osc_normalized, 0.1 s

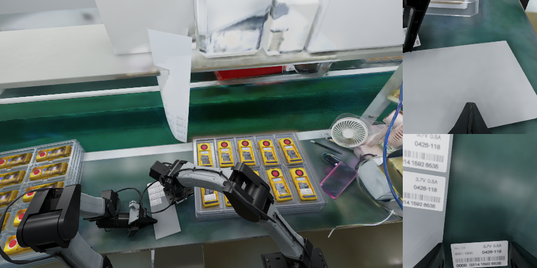R 279 74 16, 14 6 -99, 37 -93 0, 52. L 191 176 14, 2 -90 -44, -100 -4 3, 0. Camera -104 -10 847, 65 -4 -76, -9 -100 -3

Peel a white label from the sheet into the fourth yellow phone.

[0.000, 0.000, 0.000, 0.000, 0.000, 0.000, -0.08, 0.000, 0.000, 0.000, 0.000, 0.000, 0.000, 1.00]
